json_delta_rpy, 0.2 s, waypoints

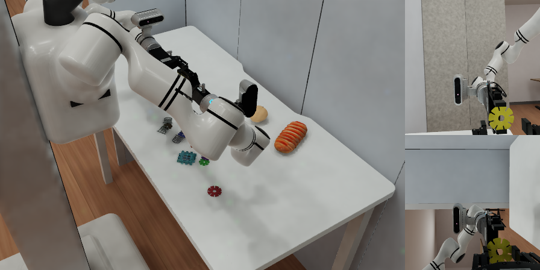R 281 -13 259, 0 100 -1, 1 -1 -100, 39. L 282 26 256, 0 -100 -1, -100 0 0, 57. Camera -185 -890 909, 39 65 -65, 86 -52 0

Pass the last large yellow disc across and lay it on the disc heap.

{"right": {"position": {"x": 0.4, "y": 7.0, "z": 2.8}, "rotation": {"roll": 0.7, "pitch": 0.4, "yaw": -0.3}, "grip": 0.52}, "left": {"position": {"x": -1.1, "y": -15.2, "z": 4.3}, "rotation": {"roll": -0.5, "pitch": 0.0, "yaw": 0.2}}}
